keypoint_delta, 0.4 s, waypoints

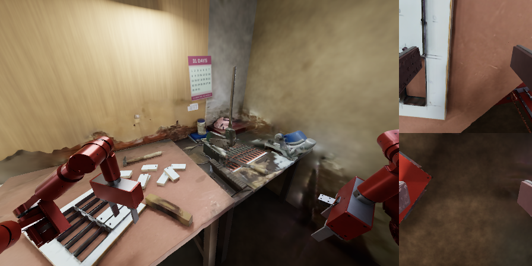R 401 438 271, -5 97 22, 78 -10 61, 94. L -274 477 326, 0 100 1, 96 1 -27, 80. Base. Head 0 23. Camera 582, 0 39 92, 100 0 0

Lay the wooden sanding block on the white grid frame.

R500500500 L500500500504500499495500501 B520500481
